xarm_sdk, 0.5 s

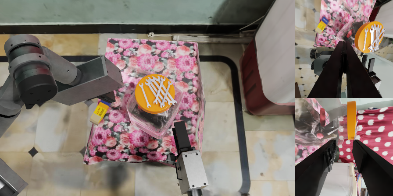R 378 -156 220, 97 19 -13, 13 -4 99, 33. L 449 26 297, 7 -27 -96, 22 -93 28, 0. Camera 240 -89 917, 31 3 -95, 1 -100 -3
right.set_servo_cartesian([377.8, -156.4, 220.0, 97.2, -3.7, 100.4])
right.set_gripper_position(385)
left.set_servo_cartesian([448.8, 26.3, 296.9, 163.5, -0.2, 13.5])
left.set_gripper_position(0)

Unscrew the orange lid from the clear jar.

right.set_servo_cartesian([361.4, -123.6, 227.6, 90.2, 0.0, 101.2])
right.set_gripper_position(369)
left.set_servo_cartesian([451.7, 15.4, 296.9, 162.8, 0.0, 13.4])
